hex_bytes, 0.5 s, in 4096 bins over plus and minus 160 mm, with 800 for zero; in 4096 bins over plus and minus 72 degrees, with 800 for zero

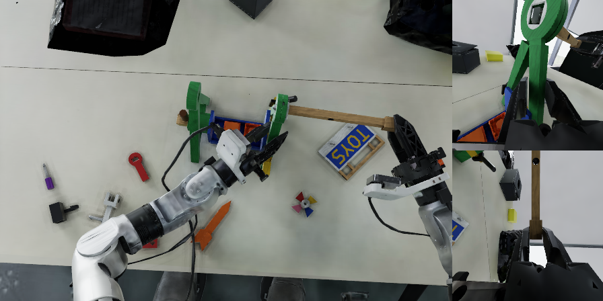R 267 642 201, -36 1 93, 0 -100 1, 18. L 91 712 211, 78 -5 62, 60 -21 -77, 22. Camera 834, 0 97 24, 100 0 0

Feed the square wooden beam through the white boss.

82C80381A800800800FFF800800800800800800FFF
